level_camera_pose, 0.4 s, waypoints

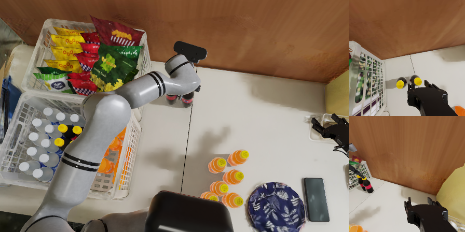R 494 743 219, -15 57 81, 98 -3 20, 64. L 53 809 370, 12 94 31, 94 0 -35, 42. Camera 1008, 0 95 30, 100 0 0
R624686305485557581598497520064 L513702342512594531594500465042

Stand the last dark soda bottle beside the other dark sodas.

L502680334516594531588500453043
